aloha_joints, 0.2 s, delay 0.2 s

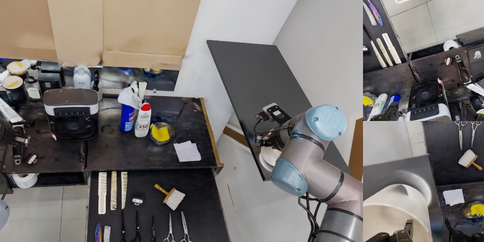R joints 69 -101 87 -101 -83 -28, 529 -330 489, 43 -3 -90, -14 99 -10, 46. L joints 73 -127 113 -102 -82 -15, 366 371 425, 47 0 -88, -1 100 -1, 88. Camera 1 5 1121, 64 -7 -76, 16 -96 22
[1.275, -2.220, 1.969, -1.781, -1.432, -0.268, 1.00, 1.212, -1.755, 1.523, -1.760, -1.453, -0.486, 0.52]

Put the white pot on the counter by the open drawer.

[1.275, -2.220, 1.969, -1.781, -1.432, -0.268, 1.00, 1.212, -1.755, 1.523, -1.760, -1.453, -0.486, 0.06]
